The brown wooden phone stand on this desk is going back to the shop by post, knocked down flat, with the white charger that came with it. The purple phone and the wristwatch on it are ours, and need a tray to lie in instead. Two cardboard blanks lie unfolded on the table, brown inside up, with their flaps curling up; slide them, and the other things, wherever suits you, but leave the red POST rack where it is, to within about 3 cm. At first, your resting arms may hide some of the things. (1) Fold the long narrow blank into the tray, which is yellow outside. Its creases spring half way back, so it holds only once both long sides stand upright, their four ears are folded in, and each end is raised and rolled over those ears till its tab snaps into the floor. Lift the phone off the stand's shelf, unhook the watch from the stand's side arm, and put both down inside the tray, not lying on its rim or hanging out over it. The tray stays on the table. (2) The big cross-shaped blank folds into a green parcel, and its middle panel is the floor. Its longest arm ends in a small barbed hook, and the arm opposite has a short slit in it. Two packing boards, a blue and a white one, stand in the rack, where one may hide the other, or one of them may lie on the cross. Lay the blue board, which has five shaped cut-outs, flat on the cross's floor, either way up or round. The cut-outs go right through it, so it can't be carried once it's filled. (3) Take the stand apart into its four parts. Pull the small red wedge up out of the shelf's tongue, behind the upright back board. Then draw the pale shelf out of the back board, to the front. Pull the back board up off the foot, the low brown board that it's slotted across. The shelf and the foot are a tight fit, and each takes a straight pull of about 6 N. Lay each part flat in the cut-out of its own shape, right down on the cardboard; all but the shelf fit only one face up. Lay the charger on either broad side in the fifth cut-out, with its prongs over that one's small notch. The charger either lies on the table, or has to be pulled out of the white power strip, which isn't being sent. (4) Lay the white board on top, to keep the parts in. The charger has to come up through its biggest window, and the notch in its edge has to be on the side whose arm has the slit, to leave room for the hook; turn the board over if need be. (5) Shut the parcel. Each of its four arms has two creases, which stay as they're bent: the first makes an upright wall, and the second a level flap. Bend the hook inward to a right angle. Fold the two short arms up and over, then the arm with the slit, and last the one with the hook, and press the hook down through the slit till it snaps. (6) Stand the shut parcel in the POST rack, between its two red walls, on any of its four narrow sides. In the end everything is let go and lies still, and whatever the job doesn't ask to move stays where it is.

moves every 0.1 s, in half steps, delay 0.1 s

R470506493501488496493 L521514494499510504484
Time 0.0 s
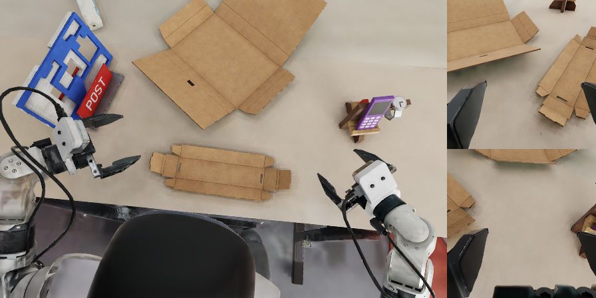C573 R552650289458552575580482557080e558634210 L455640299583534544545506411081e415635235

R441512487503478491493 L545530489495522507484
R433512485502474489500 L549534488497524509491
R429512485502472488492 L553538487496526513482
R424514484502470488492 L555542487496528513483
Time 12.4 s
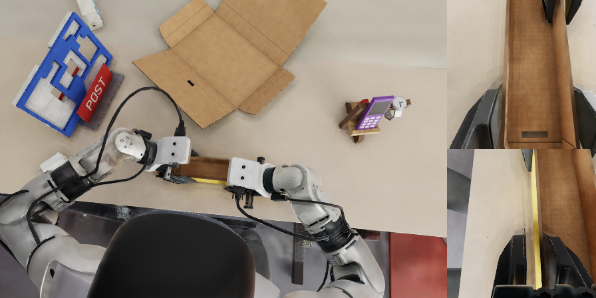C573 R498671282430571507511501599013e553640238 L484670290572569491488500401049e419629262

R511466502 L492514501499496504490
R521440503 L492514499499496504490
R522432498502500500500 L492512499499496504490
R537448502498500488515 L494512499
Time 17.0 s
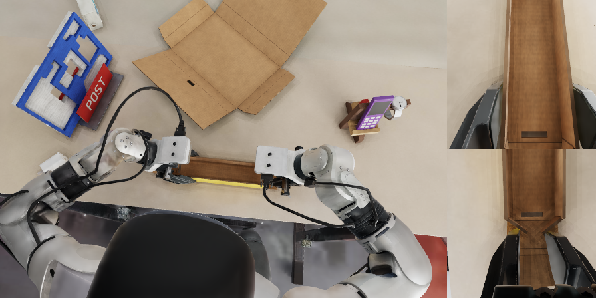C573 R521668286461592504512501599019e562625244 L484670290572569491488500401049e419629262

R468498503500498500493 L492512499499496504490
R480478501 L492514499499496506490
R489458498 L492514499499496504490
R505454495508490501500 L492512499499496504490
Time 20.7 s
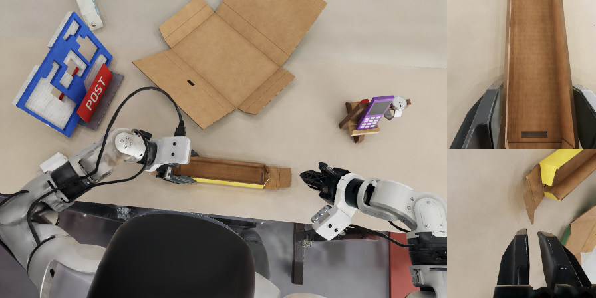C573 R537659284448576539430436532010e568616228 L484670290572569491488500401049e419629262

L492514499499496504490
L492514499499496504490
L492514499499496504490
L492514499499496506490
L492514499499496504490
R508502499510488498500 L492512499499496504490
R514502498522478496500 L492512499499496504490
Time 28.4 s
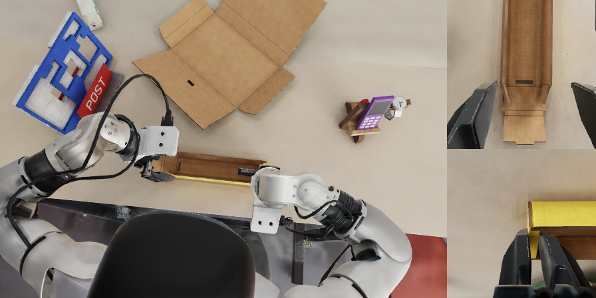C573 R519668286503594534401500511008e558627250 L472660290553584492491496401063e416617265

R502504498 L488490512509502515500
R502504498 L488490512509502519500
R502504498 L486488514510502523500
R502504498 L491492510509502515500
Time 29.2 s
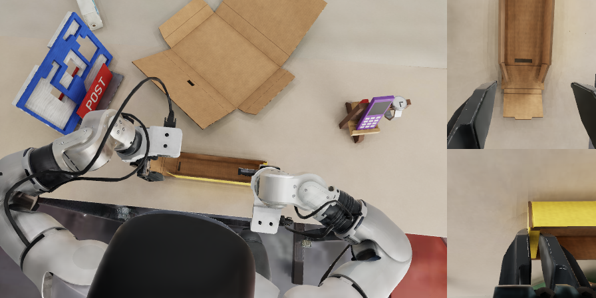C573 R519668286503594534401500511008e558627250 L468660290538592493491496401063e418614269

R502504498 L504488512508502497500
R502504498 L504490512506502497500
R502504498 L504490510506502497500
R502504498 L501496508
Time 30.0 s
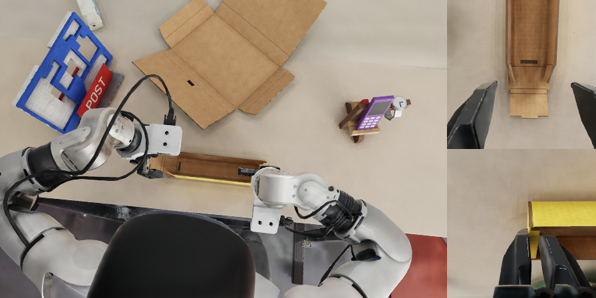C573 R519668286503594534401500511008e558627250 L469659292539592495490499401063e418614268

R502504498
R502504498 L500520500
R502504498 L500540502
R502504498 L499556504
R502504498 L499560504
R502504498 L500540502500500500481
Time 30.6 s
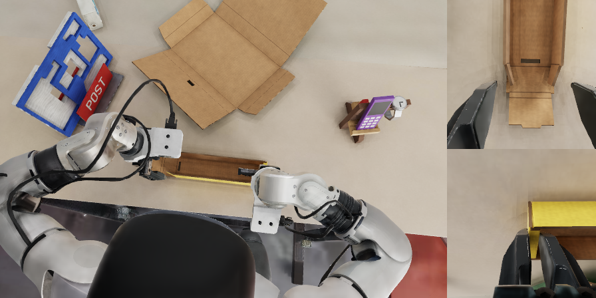C573 R519668286503594534401500511008e558627250 L469665292539592495490499401063e418616268

R502504498 L502520502500500500481
R502504498 L502506500500500500489
R502504498 L502504498
R502504498 L502504498
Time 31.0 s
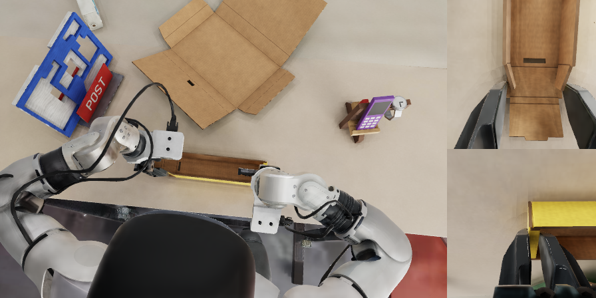C573 R519668286503594534401500511008e558627250 L469668293539592495490499400045e419618267

R502504498 L502504498
R502504498 L502504498
R502504498 L502502498500500500481
R502504498 L504502499500500500481
R502504498 L514500498500500500479
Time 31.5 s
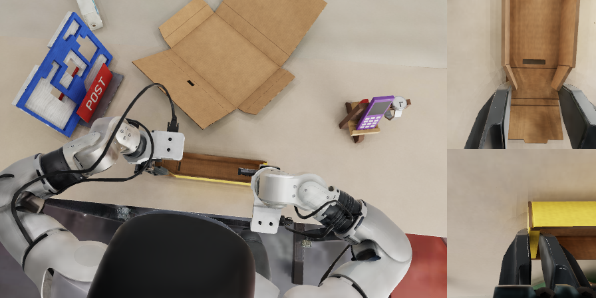C573 R519668286503594534401500511008e558627250 L469669292539592495490499400033e419619268

R502504498 L522500496500500502488
R502504498 L528498495500502500488
R502504498 L530498495500502500493
R502504498 L518478497
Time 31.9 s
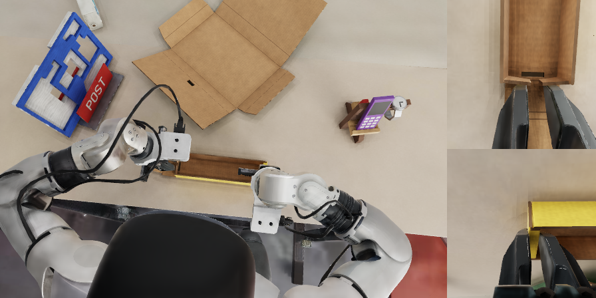C573 R519668286503594534401500511008e558627250 L472669292539592495490498400013e421620270

R502504498 L508456499
R502504498 L494452499508510499500
R502504498 L486458500513518496500
R502504498 L484472501515522495500
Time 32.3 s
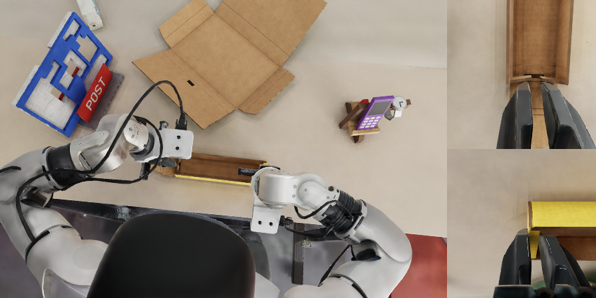C573 R519668286503594534401500511008e558627250 L472664293538592497488502401010e421618270

R502504498 L488480500515524493500
R502504498 L490486502517524493500
R502504498 L488488504519524495500
R502504498 L487488504521528494500
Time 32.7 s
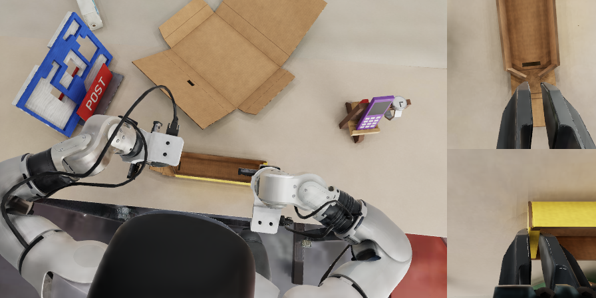C573 R519668286503594534401500511008e558627250 L469661292540591499476510404010e416614266

R502504498 L487488506525530494500
R502504498 L485488507529534493500
R502504498 L483488509531536491500
R502504498 L483488509531538491500
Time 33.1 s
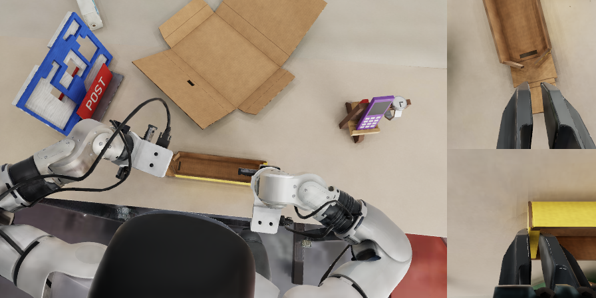C573 R519668286503594534401500511008e558627250 L466661292543590504460523412010e413610260

R502504498 L485488509531538491500
R502504498 L487490508529536493500
R502504498 L487492506527532493500
R502504498 L487492506525530494500
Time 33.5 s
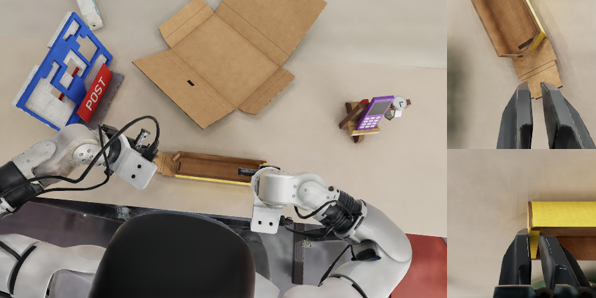C573 R519668286503594534401500511008e558627250 L463660293548587509444539427010e411605255

R502504498 L485492505523530494500
R502504498 L485492505523530494500
R502504498 L483494505523530494500
R502504498 L482494503524528496500
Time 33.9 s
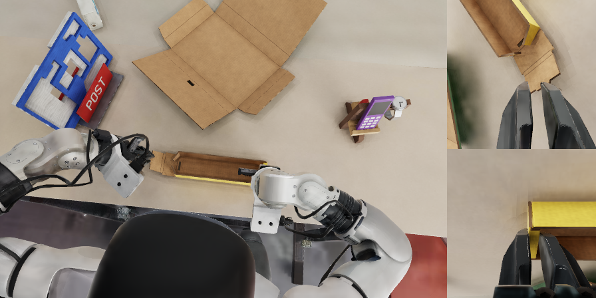C573 R519668286503594534401500511008e558627250 L461659293554583512434551445010e410603254

R500504498 L480494503524528496500
R502504498 L480494503524528496500
R502504498 L481496505523528494500
R500504498 L478496504522528496500
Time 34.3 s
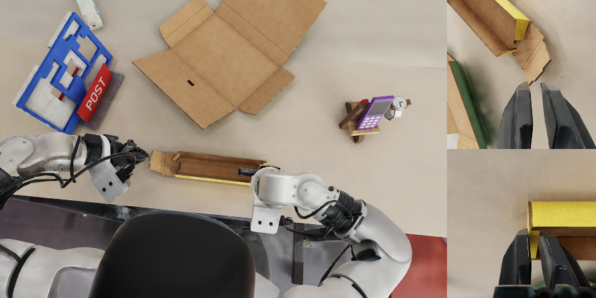C573 R519668286503594534401500511008e558627250 L458659294559580514427559466010e410602253

R502504498 L478496504522528496500
R502504498 L480498501524530496500
R499504496 L478500502525532494500
R502504498 L478504504524530496500e495526497
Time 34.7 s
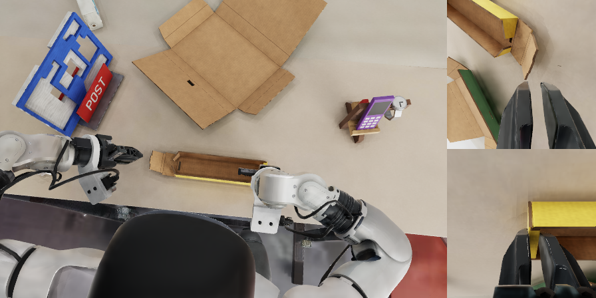C573 R519668286503594534401500511008e558627250 L455659294564576514425565488010e410603253

R502504498 L481508505522526496500e497530496
R502504498 L487514506516516497500
R502504498 L489520508512508500500
R502504498 L497538505
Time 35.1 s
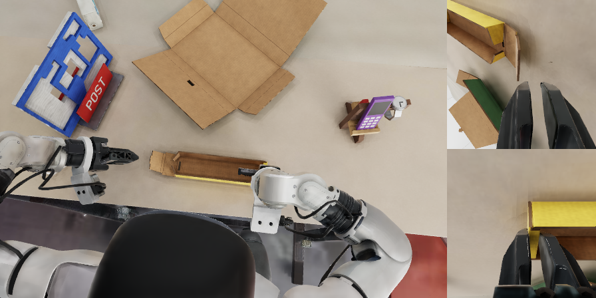C573 R519668286503594534401500511008e558627250 L452661294567573512426567506010e409608252

R502504498 L499550504
R502504498 L512536502500498500512
R502504498 L524516500500498502512
R502504498 L536496500500500502511
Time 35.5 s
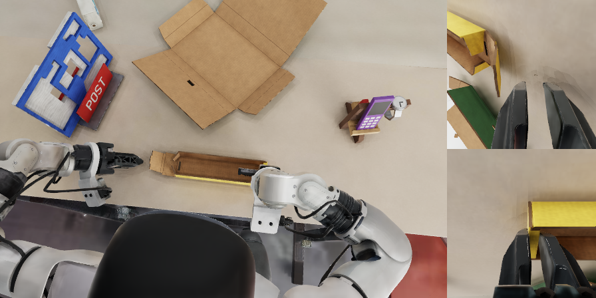C573 R519668286503594534401500511008e558627250 L453668294567573513426567507018e410613253

R502504498 L548486498499498496505
R502504498 L548482496
R502504498 L548482496
R502504498 L550482496
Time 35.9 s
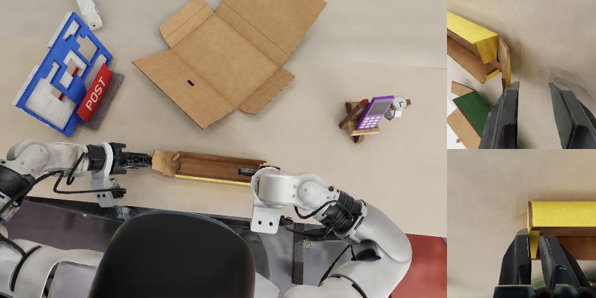C573 R519668286503594534401500511008e558627250 L459668293566574513425565508025e410614253

R502504498 L552484496
R502504498 L548486494
R500504498 L545486493
R500504498 L543486493
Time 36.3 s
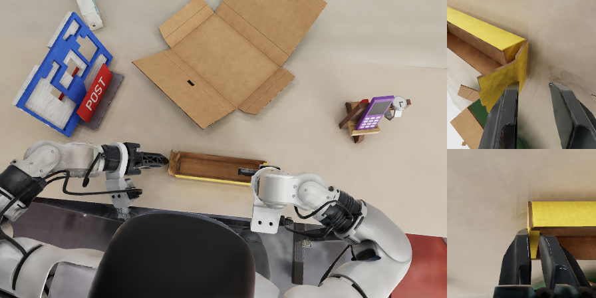C573 R519668286503594534401500511008e558627250 L467666293566574514425565508025e411616254

R501504496 L541486493
R499504496 L529488493
R500504498 L521494492500500510500
R502504498 L510500496501500528500
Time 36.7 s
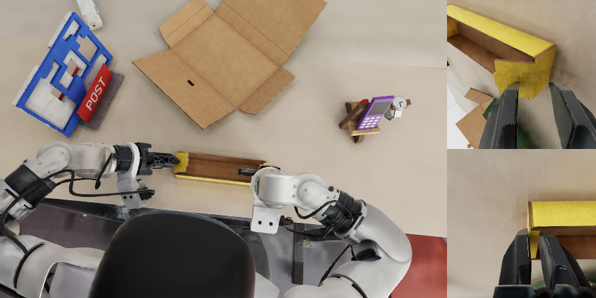C573 R519668286504594534401500511008e558627250 L472664293565574514424565508025e412618256

R500504498 L509502494502500536500
R499504496 L507504491498498539500
R499504496 L506508489499498541500
R500504498 L504510489499498541500
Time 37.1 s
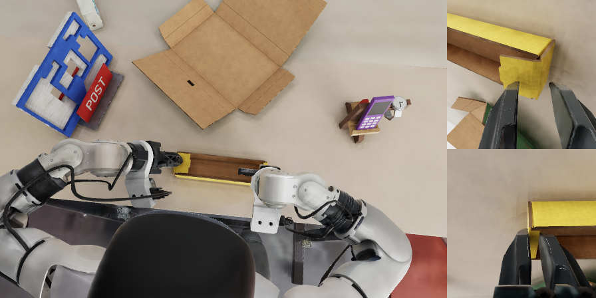C573 R519668286504594534401500511008e558627250 L473664293548586517412546511025e414619260

R502504498 L502514488499498541500
R500504498 L498516488499498543500
R499504496 L498518488499498545500
R500504498 L496518488499498545500
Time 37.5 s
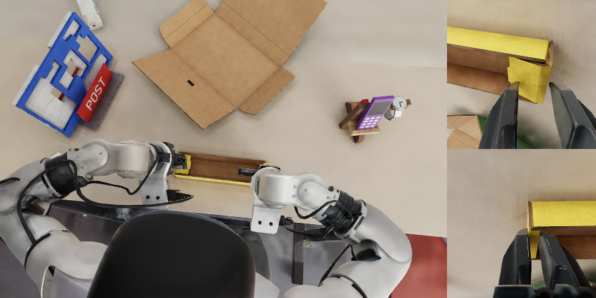C573 R519668286504594534401500511008e558627250 L474666293525595520403523511025e420622267

R500504498 L487516492500498536483
R500504498 L481514493499500529483e518486523
R499504496 L483510495499500518490e507476517
R499504496 L491508493498500511490
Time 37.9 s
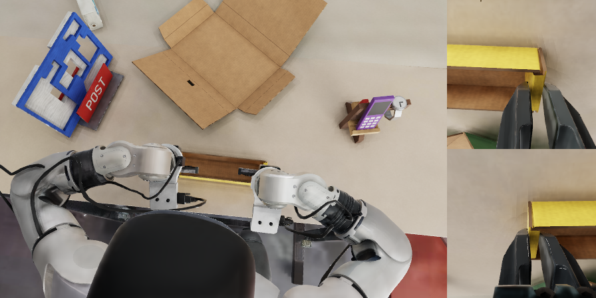C573 R519668286504594534401500511008e558627250 L473668293506598521401503511010e426624273

R499504496 L493506493497498505492
R500504498 L495506493496498503493
R500504498 L495506495496498503493
R499504496 L495506495
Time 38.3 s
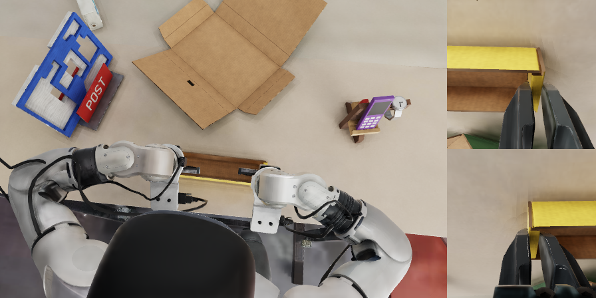C573 R519668286504594534401500512008e558627250 L473668293504598522401501512008e426622274

R499504496 L495504495
R500504498 L495504495
R500504498 L495504495
R499504496 L495504495
R499504496 L495506495
R500504498 L495504495
R500504498 L495504495
R499504496 L495504495
R499504496 L495504495
R500504498 L495504495
R500504498 L495504495
R499504496 L495504495
R499504496 L495504495
R500504498 L495504495496498503517
R500504498 L497504494496498503517
R499504496 L497502496498500502512
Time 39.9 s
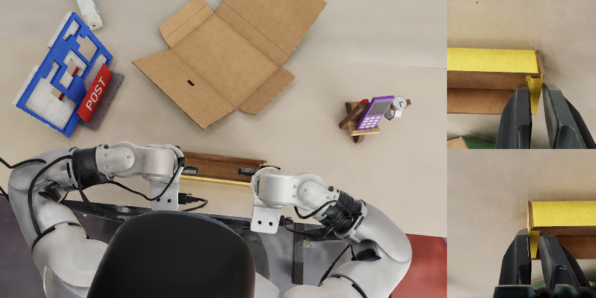C573 R519668286504594534401500511008e558627250 L472669292502598520401500510017e426622274

R499504496 L505496503
R499504496 L507496503
R499504496 L505496503
R500504498 L505496503
R500504498 L505474503
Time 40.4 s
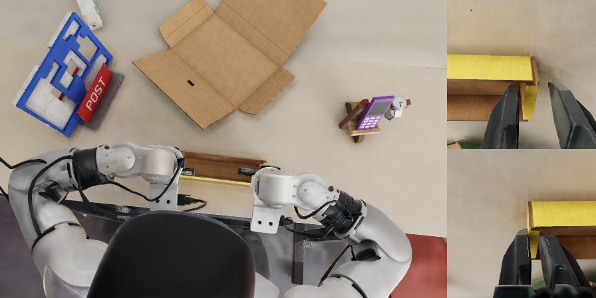C573 R519668286504594534401500511008e558627250 L472669292501598519401499510024e426621274

R499504496 L502452502
R499504496 L502438500
R500504498e509476507 L500438498e496446511
R500504498e510470509 L487458506495490493500e481442497
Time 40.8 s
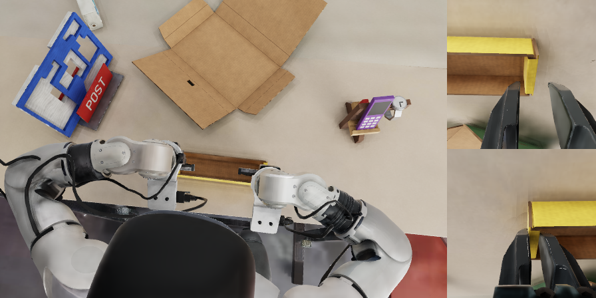C573 R519668286504594534401500511008e558626250 L472661293502598521401500511024e426618275

R501504496 L469480511488480488500
R495504495 L460500517481470481500
R495504497 L462500527482468479500
R495504497e505478505 L463498532484466476500
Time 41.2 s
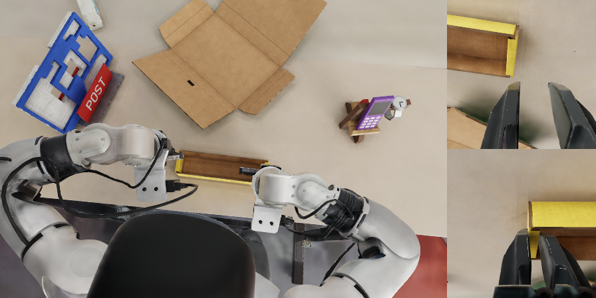C573 R520668287505594535401501512008e559623251 L467657295507599516400507498024e421610272

R495504497e505474507 L463498532486466476500
R527496492498496502492 L463498532486466478500
R555486487498494502492 L464498530488468478500
R557484487498492500492 L474496525491476483500
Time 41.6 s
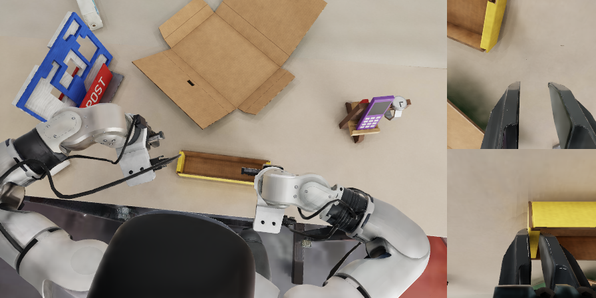C573 R523668286505594534401501512008e561619250 L460657300516598510404518477024e417608268

R547486492501490506492 L473496523491478485500
R552488497503488508492 L475496522491478485500
R571490499505490503492 L470496525491474483500
R571490501505488503492 L470496525491474483500
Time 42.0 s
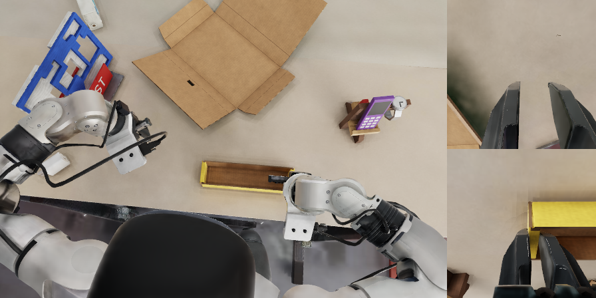C573 R535667282504595532400502508008e566611242 L456657304523597507410524463024e416607266

R571490501505488503492 L470494525491474483500
R575490500505490503492 L470494525491474483500
R577490500505490503492 L470496525491474483500
R579488501505490503492 L470496525491474483500
